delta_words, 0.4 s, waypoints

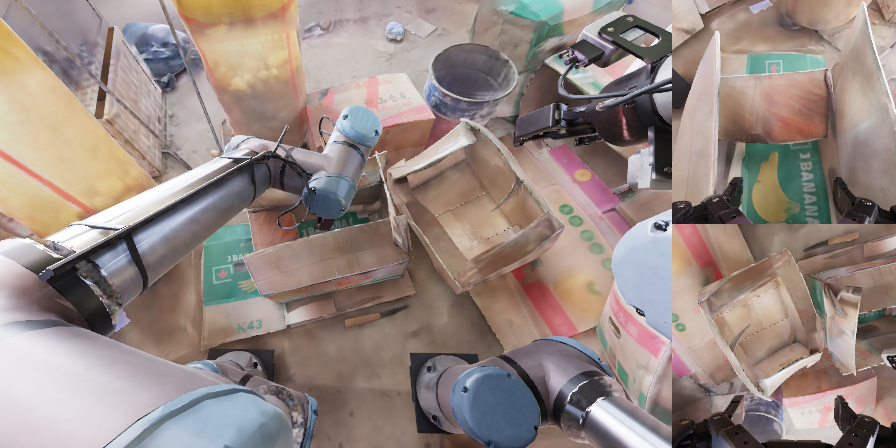R 311 325 293, -1 88 48, -100 -2 2, 88. L -66 638 337, -32 94 -4, -15 -1 99, 88. Camera 941, -2 90 43, 100 2 0

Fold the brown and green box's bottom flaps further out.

L right 11 up 47 near 26 tipnear 13 ccw 5 tipright 21
